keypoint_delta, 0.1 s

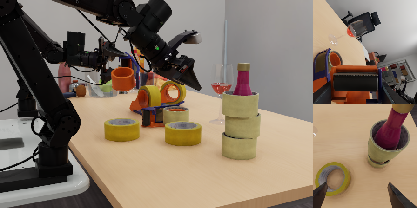R 78 111 876, 67 69 26, 34 2 -94, 87. L -109 85 1211, 99 9 -14, 2 -90 -43, 60. Camera 288, 0 18 98, 100 0 0

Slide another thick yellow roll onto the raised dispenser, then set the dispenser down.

R486501517479523493476522483 L499502500499537518501464482
